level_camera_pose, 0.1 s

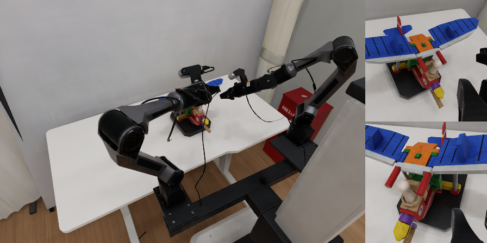R 197 621 853, -69 60 41, 62 19 76, 26. L 65 497 702, 10 55 83, 98 -22 2, 15. Camera 840, 0 68 73, 100 0 0
R549655463431560541562519576026 L516624426510555583598478502015

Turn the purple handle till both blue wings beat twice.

R550656463432561541563519576026
